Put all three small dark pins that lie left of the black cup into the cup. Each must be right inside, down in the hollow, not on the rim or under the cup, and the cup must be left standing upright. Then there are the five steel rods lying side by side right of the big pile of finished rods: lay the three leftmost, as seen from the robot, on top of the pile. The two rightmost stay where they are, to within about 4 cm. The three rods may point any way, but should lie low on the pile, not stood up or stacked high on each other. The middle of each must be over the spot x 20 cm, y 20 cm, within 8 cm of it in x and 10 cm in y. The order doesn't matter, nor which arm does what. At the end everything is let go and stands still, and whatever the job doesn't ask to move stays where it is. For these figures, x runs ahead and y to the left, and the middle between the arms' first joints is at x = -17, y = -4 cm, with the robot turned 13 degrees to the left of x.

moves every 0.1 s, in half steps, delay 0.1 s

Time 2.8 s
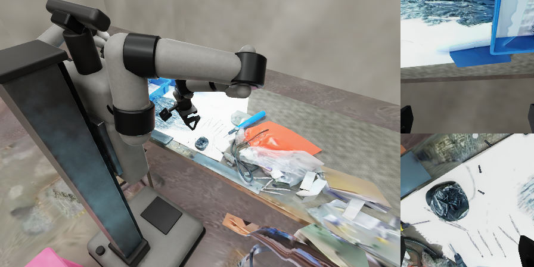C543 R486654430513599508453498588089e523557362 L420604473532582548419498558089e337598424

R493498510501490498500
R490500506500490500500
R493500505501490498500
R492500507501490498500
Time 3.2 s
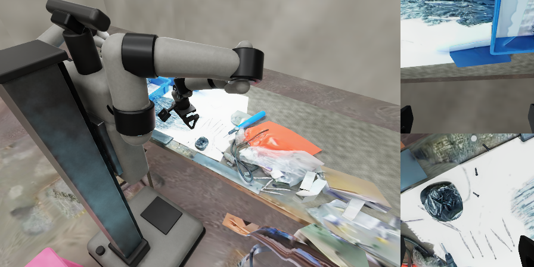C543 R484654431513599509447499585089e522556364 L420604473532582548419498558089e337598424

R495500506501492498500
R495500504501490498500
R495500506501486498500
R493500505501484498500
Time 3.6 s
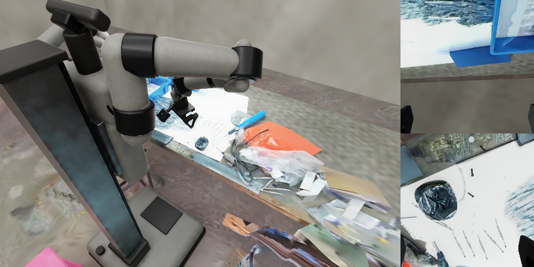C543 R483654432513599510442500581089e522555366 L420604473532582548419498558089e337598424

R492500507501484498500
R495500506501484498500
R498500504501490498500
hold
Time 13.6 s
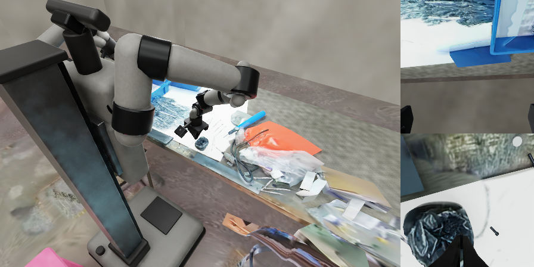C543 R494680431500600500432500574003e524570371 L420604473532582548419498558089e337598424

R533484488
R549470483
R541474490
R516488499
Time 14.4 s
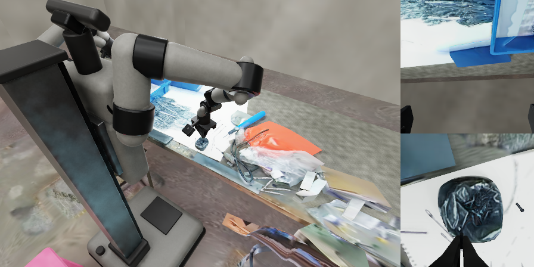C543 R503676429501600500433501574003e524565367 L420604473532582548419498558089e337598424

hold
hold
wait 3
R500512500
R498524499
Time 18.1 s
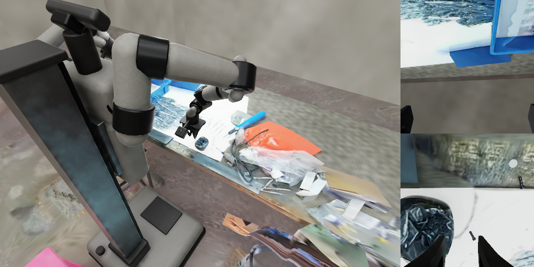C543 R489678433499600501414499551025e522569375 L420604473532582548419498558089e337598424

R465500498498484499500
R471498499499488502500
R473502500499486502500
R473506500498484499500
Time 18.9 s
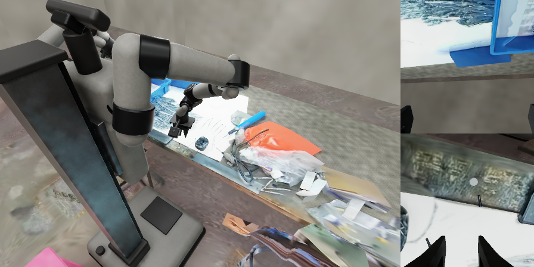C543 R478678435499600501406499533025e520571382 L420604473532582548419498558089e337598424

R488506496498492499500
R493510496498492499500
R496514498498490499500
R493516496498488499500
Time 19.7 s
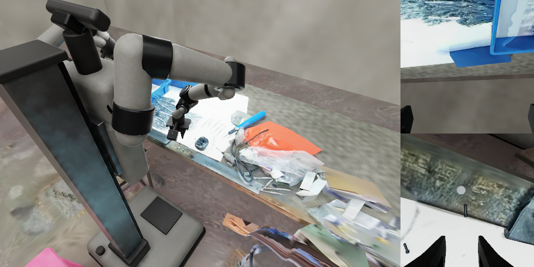C543 R474682435500600501402500522025e518574386 L420604473532582548419498558089e337598424

R495510497500492500500
R496510495499492502500
R497508496498494499500
R497508496
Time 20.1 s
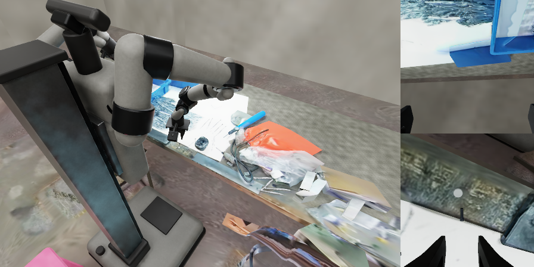C543 R473684436499600501402499517025e517575387 L420604473532582548419498558089e337598424

R500510496
R505514496
R505514496
R502512496
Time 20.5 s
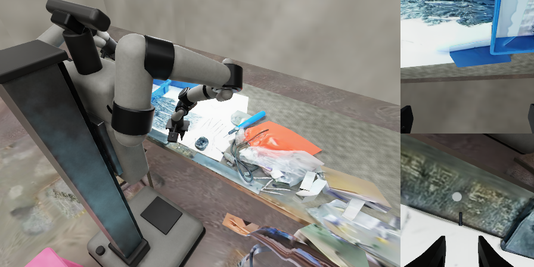C543 R473685435500600501401500516025e517576388 L420604473532582548419498558089e337598424

R499512497
R500508496
R500504496
hold
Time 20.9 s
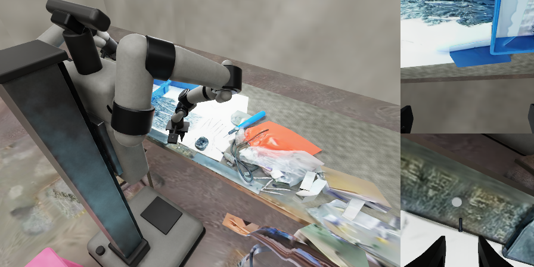C543 R473687435500600500401500516025e517578388 L420604473532582548419498558089e337598424

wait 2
R502512496
R501520494
R501522494
R499518497
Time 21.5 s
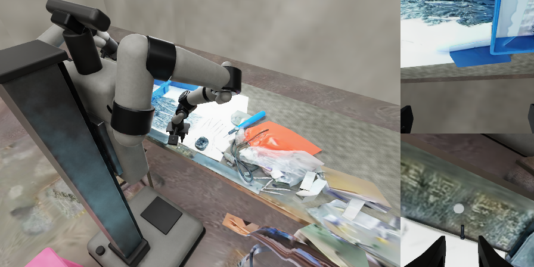C543 R473689434500600500401500516025e517579388 L420604473532582548419498558089e337598424

R501514503
R500512500
R500510500
R500508500
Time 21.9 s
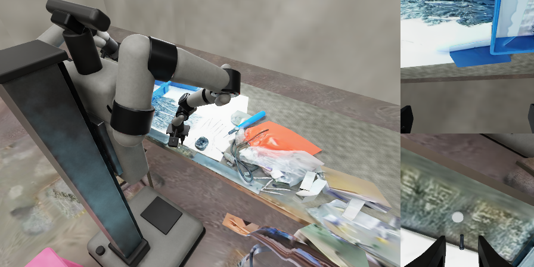C543 R473692434500600500401500516025e516581389 L420604473532582548419498558089e337598424

R500506500500500500495
R500504500500500500495
R500502500500500500490
R497502501499500502490
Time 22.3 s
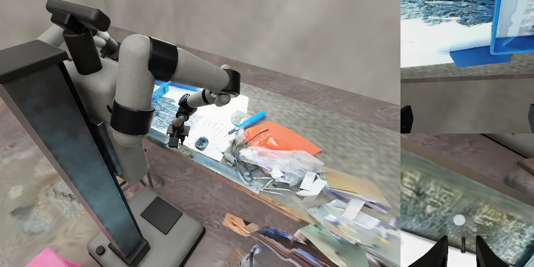C543 R474692434501600500401501516020e516581389 L420604473532582548419498558089e337598424

R496502500499500502490
R493502501501500503493
R491502500501500503494
R489502499501500503495
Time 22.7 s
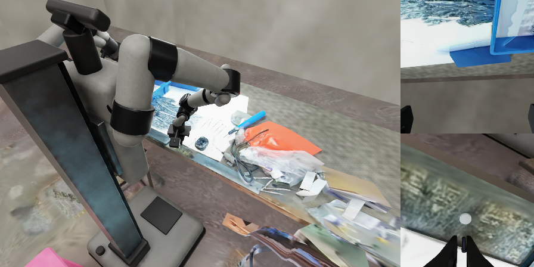C543 R475692434501600500401501515005e516581389 L420604473532582548419498558089e337598424

R492500498
R492500498
R492500498
R492500498
R492478498501500503505
R492456498
R512436499
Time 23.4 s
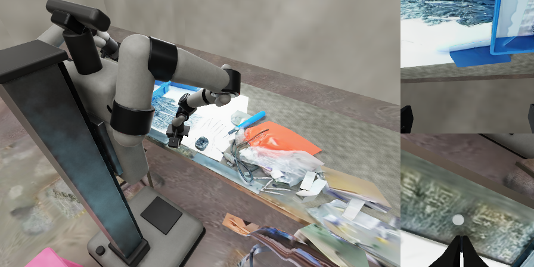C543 R472691433499600500401499515003e516580388 L420604473532582548419498558089e337598424

R542430501
R546452501
R540476500
R535490498
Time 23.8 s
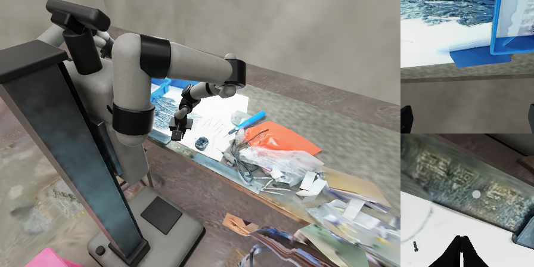C543 R478681434500600501401500515003e518572385 L420604473532582548419498558089e337598424

R534494495
R539494498
R541494499
R535494502
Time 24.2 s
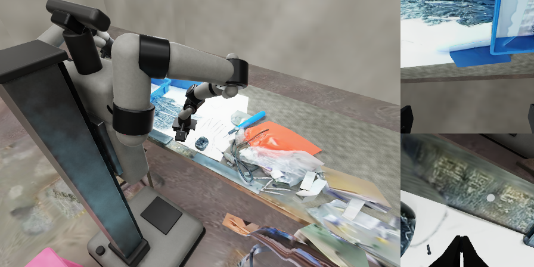C543 R482681432498600499401498515003e519570383 L420604473532582548419498558089e337598424

R535494502
R534492499
R538492499
R538492501
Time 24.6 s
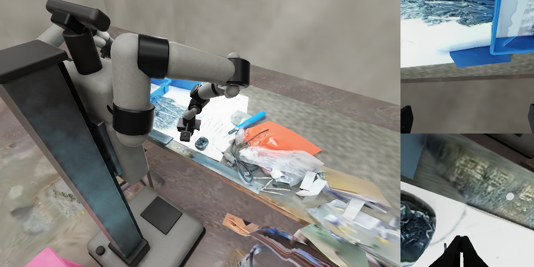C543 R487680431498600499401498515003e520569381 L420604473532582548419498558089e337598424

R532492503
R530492502
R529492501
R529494501
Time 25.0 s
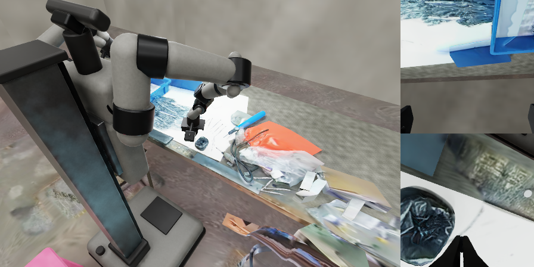C543 R491680431498600499401498515003e520568380 L420604473532582548419498558089e337598424

R521494504
R536480500
R553464498
R548470502
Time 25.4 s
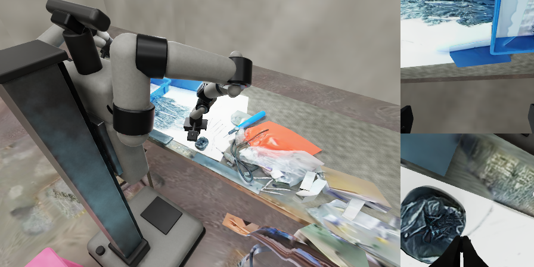C543 R495678430497600499401498515003e521567379 L420604473532582548419498558089e337598424

R527484505
R507494504
R504496500
R503496499
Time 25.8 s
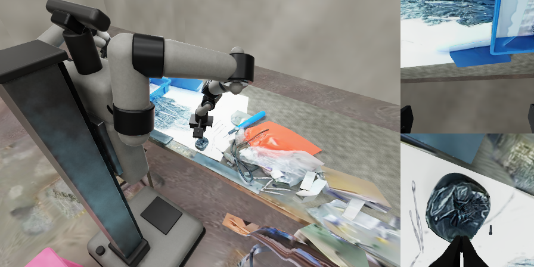C543 R500675431499600500401499516003e521564377 L420604473532582548419498558089e337598424

R504496500
R504498502
R502498501
hold
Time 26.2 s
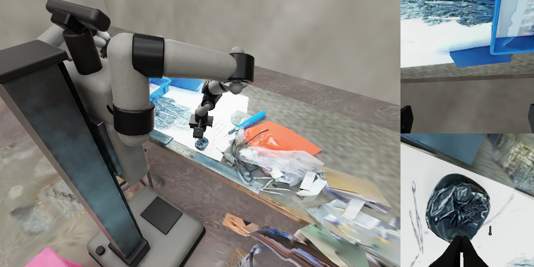C543 R500675431499600500401499515003e521564377 L420604473532582548419498558089e337598424

hold
R500512500
R500524500
R503520499
R496522500
R498526504
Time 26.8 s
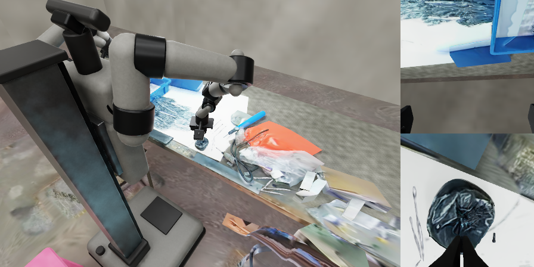C543 R501678431500600499401500515003e521566378 L420604473532582548419498558089e337598424

R499534502
R496528500
R497526501
R498528504
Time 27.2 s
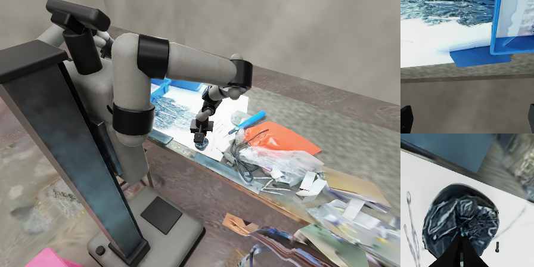C543 R501683431500600500401500515003e521570379 L420604473532582548419498558089e337598424

R499522502
R496514500
R497510501
R499508502500500500514
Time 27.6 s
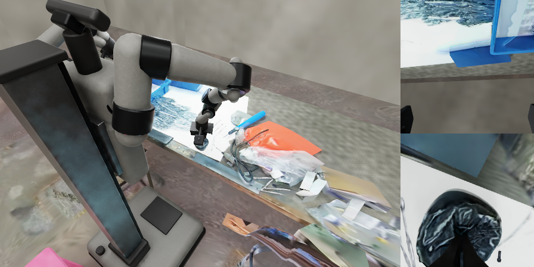C543 R501686431500600500401500515003e521572380 L420604473532582548419498558089e337598424

R499506502500500500512
R499504502500500500508
hold
hold
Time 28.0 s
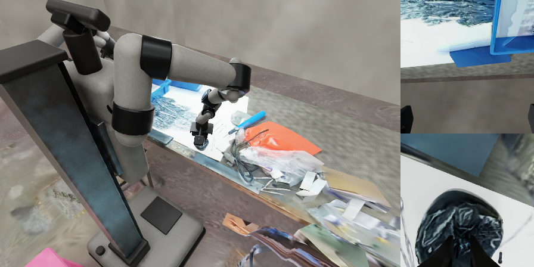C543 R501686431500600500401500515013e521572380 L420604473532582548419498558089e337598424

hold
R498488499
R500472500
R493454510495496497500
R490442520490494493500
R483462529492492494500
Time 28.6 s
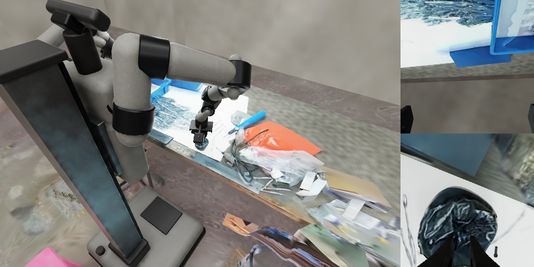C543 R500682431501600496401501514013e520570381 L420604473532582548419498558089e337598424

R478484534497494496500
R485500524496496495500
R484504519495496497500
R483504520495496497500
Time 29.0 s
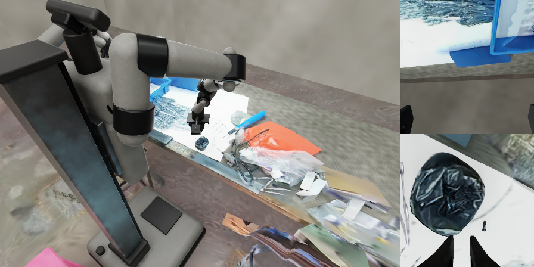C543 R497678437505600494401505510013e517568387 L420604473532582548419498558089e337598424

R485500521
R486500513496498500500
R489506508
R495512506496498498500
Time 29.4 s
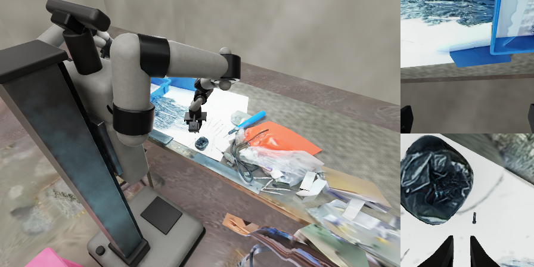C543 R495679441506599492401507508013e515570391 L420604473532582548419498558089e337598424

R493514505495498497500
R493512505495496497500
R492508507
R495508506
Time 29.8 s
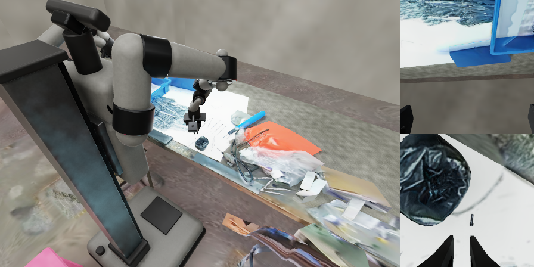C543 R494681442507599489400508506013e513573394 L420604473532582548419498558089e337598424

R497508505496498498500
R498508504
R495508506
R496506503499498497500
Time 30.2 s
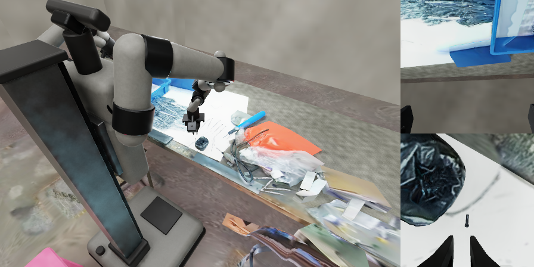C543 R493683443508599487400508505013e512575396 L420604473532582548419498558089e337598424

R499506502
R500508500
R503512499
R503512499
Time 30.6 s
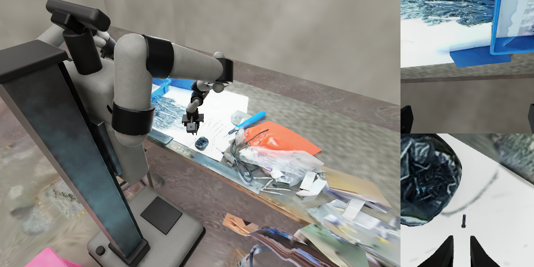C543 R492684443509599487401509504013e511576396 L420604473532582548419498558089e337598424

R500510500
R499510502
R499506502
hold
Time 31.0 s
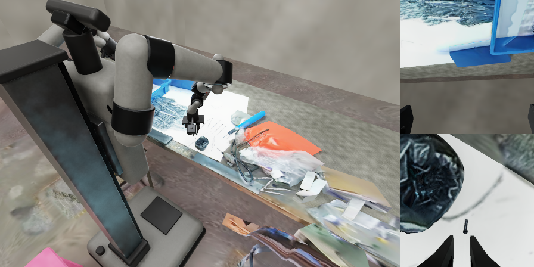C543 R493686443509599487401510504013e511577397 L420604473532582548419498558089e337598424

hold
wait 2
R498510499500508500500
R499520497501518498500
R502522496501514498500
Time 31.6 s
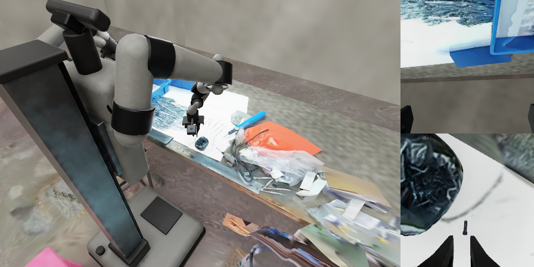C543 R493688443509599487401510507013e511578397 L420604473532582548419498558089e337598424

R501518494
R504514497
R505514498
R503512499
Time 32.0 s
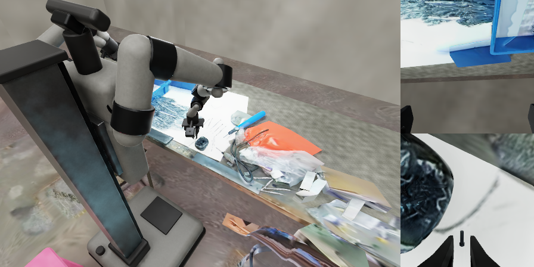C543 R493691442509599486401510511013e511580397 L420604473532582548419498558089e337598424

R500512500
R500506500500500500495
R500504500500500500495
R502502501500502500494
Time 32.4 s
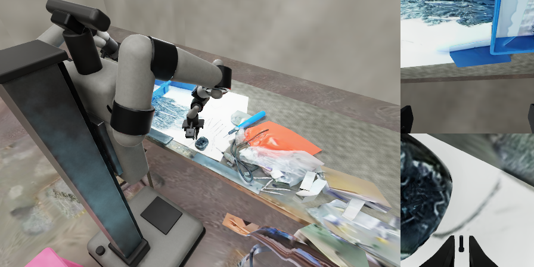C543 R493692442509599486401510511009e511582397 L420604473532582548419498558089e337598424

R503502499500502500495
R503502499501502498495
hold
hold
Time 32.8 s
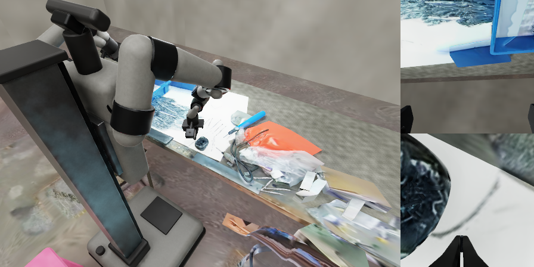C543 R492692443509599487401510511003e511582397 L420604473532582548419498558089e337598424

hold
R499480502500500500505
R497458505
R502438496506500505500
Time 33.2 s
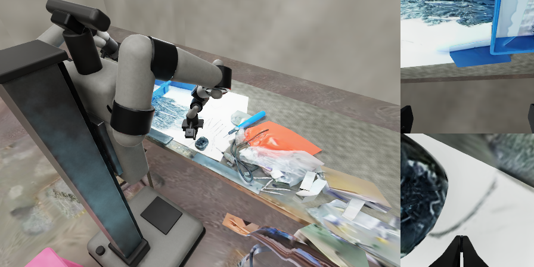C543 R492691443508599487401510512003e511580396 L420604473532582548419498558089e337598424

R513424491516500508500
R523450481514502507500
R528478476507502504500
R523496473505500503500
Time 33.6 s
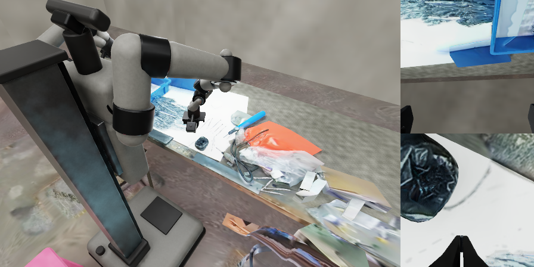C543 R493679442503600495401504513003e516571389 L420604473532582548419498558089e337598424

R513498471
R514496478504500502500
R514496482505500503500
R511494483
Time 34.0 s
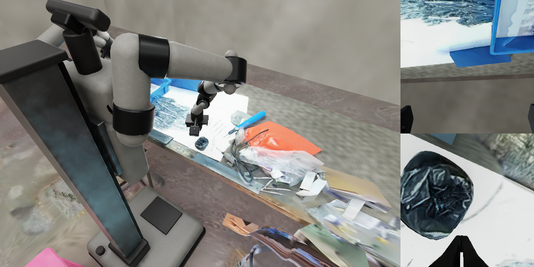C543 R496679437501600498401501512003e518569385 L420604473532582548419498558089e337598424

R511494483504500502500
R517482471
R528468458
R527476469
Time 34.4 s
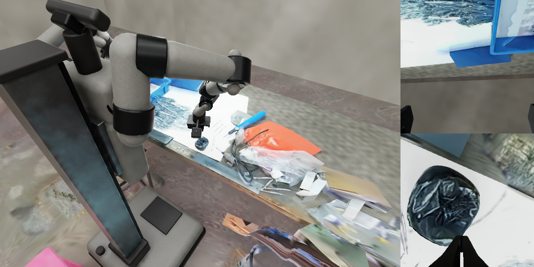C543 R498677433499600500401499512003e520567380 L420604473532582548419498558089e337598424

R514488489
R497498496
R496500495
R496500495
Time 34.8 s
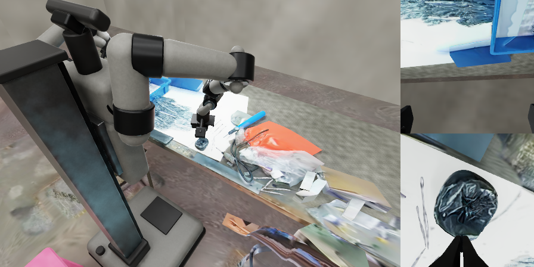C543 R502674431500600501401500513003e521563377 L420604473532582548419498558089e337598424

R496500495
R496500495
R497500496
hold
hold
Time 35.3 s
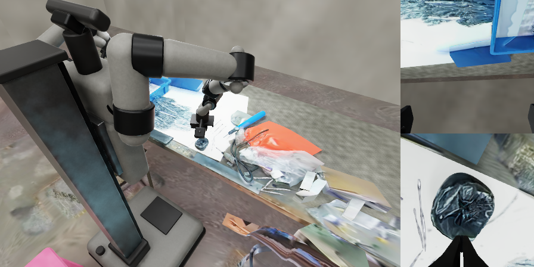C543 R501674431500600501401500513003e521564377 L420604473532582548419498558089e337598424

hold
R501512498
R501524498
R500522500
R502524501
R504526506
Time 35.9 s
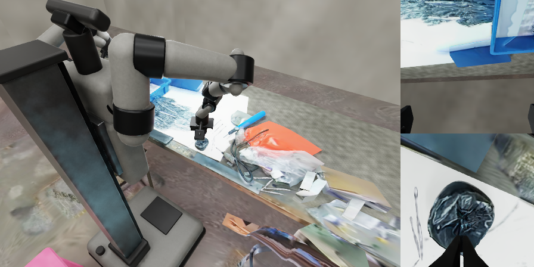C543 R500677430500600499401500512003e521566377 L420604473532582548419498558089e337598424

R504532505
R501526503
R501526503
R503530504
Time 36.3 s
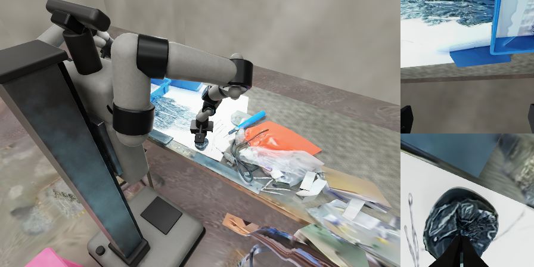C543 R501682430500600500401500512003e521569379 L420604473532582548419498558089e337598424

R503522504
R504516502
R504510505
R506508505501502498514
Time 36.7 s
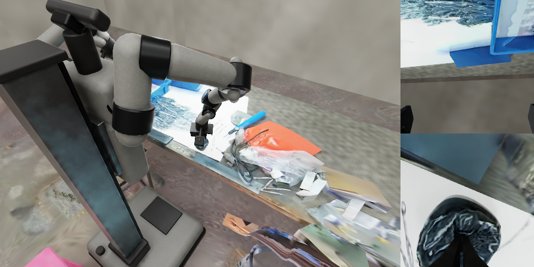C543 R501686430500600499401500512003e521572380 L420604473532582548419498558089e337598424

R502504505501502498509
R502502505501502498505
R504502506
R504502506
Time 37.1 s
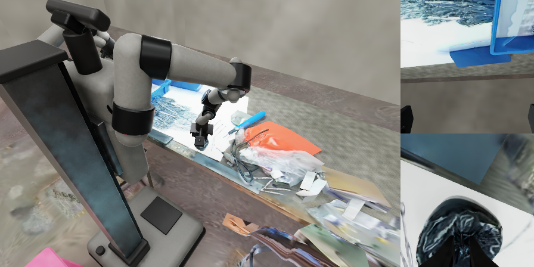C543 R500687430500600499401500512012e521572380 L420604473532582548419498558089e337598424

R504502505
R504484505
R503466504
R502452521500510500500
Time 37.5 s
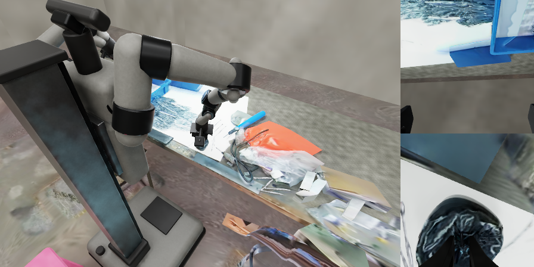C543 R500686430500600500401500512012e521572380 L420604473532582548419498558089e337598424

R509446543500520500500
R508466547502518501509
R509486539501510498509
R503498529498506499506
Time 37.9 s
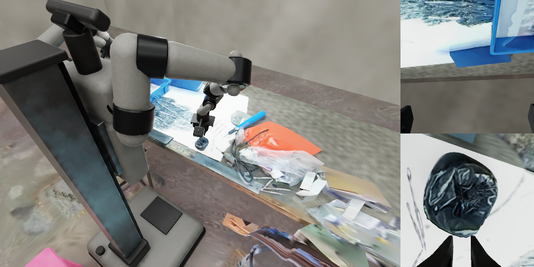C543 R502678437501600501403500523016e520568381 L420604473532582548419498558089e337598424

R499502529499506502500
R499502529499508502500
R501502530499508502500
R499500529499506502500
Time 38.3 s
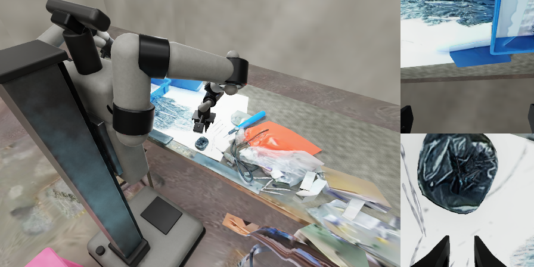C543 R503678443501600500404501528019e519570384 L420604473532582548419498558089e337598424

R497498519
R498500517499504502500
R500502522499506502500
R502500530500508500500
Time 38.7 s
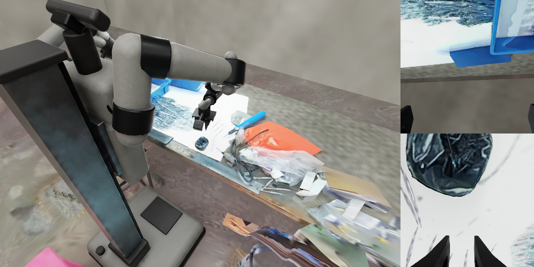C543 R504679447501600500405500531019e518572387 L420604473532582548419498558089e337598424

R498500530499508502500
R498500530499506502500
R498502530499506502500
R496500529499506502500
